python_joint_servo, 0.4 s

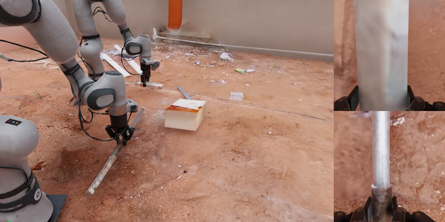R joints 81 10 -25 -150 16 159 -37, 253 -122 56, -1 3 -100, 98 -21 -2, 31. L joints 0 -6 17 -166 5 159 29, 328 567 75, -2 -1 -100, -31 -95 1, 68. Camera 448 -923 676, 2 87 -49, 100 -3 0
right.servo_j([1.409, 0.183, -0.430, -2.610, 0.280, 2.769, -0.641])
right.gripper.move(0.031)
left.servo_j([-0.008, -0.106, 0.299, -2.895, 0.095, 2.774, 0.503])
left.gripper.move(0.068)

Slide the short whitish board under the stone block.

right.servo_j([1.407, 0.179, -0.433, -2.614, 0.278, 2.769, -0.646])
right.gripper.move(0.000)
left.servo_j([-0.014, -0.103, 0.299, -2.894, 0.093, 2.780, 0.498])
left.gripper.move(0.028)
